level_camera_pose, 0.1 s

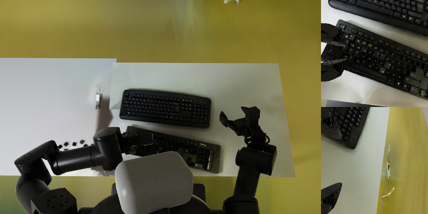R 323 1180 406, -21 59 78, 97 2 24, 92. L -125 1230 248, 19 97 16, 14 14 -98, 28. Camera 1301, -1 94 33, 100 1 0
R581795352479559578597502524092 L469807312519597516514514402028

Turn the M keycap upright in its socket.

L470810313515598512505512401027
